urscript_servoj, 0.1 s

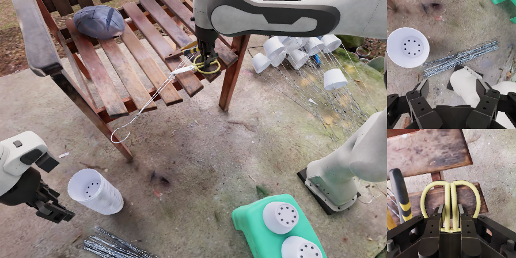R joints 26 9 9 -90 -1 99 86, 504 -139 424, -1 0 -100, -100 9 1, 20. L joints -7 -47 -3 -138 -11 79 10, 231 395 442, -24 -10 -97, -88 -41 26, 73. Camera 18 156 969, 42 -22 -88, -45 -89 0
servoj([0.4506, 0.1603, 0.1656, -1.5647, -0.0202, 1.7214, 1.4950]) # right
rq_move(195) # right
servoj([-0.1163, -0.8192, -0.0595, -2.4118, -0.1852, 1.3742, 0.1826]) # left
rq_move(36) # left

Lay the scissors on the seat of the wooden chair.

servoj([0.4518, 0.1493, 0.1647, -1.5756, -0.0200, 1.7203, 1.4956]) # right
rq_move(254) # right
